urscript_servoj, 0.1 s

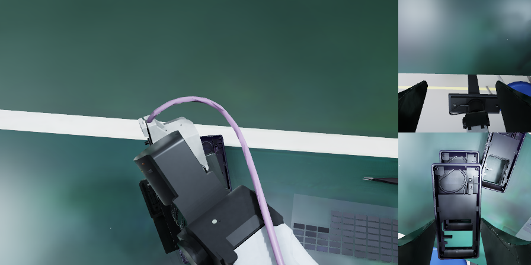R joints 43 88 64 -37 8 14, 266 -5 121, 45 23 -87, 45 -89 0, 55. L joints 12 86 110 -88 4 10, 273 280 310, 43 1 -90, 1 -100 -1, 87. Camera 69 -33 809, 44 3 -90, 7 -100 0
servoj([0.7456, 1.5389, 1.1214, -0.6475, 0.1361, 0.2415]) # right
rq_move(95) # right
servoj([0.2084, 1.5092, 1.9134, -1.5372, 0.0763, 0.1795]) # left
rq_move(0) # left

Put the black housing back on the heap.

servoj([0.7330, 1.5800, 1.1066, -0.5998, 0.1342, 0.2380]) # right
rq_move(109) # right
